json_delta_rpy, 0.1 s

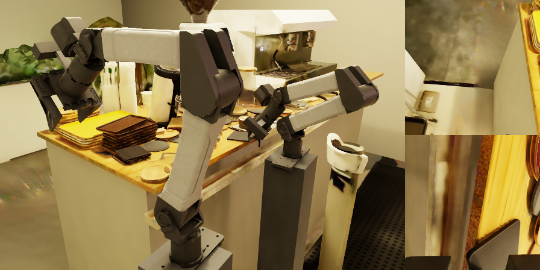R 186 -368 15, 58 3 -81, 81 6 58, 13. L 341 311 233, 77 0 -64, 0 -100 0, 74. Camera -338 736 481, 53 -77 -36, -82 -57 0

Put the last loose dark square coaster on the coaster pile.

{"right": {"position": {"x": 1.3, "y": 0.2, "z": 7.8}, "rotation": {"roll": 0.1, "pitch": -2.8, "yaw": 0.0}, "grip": 0.00}}
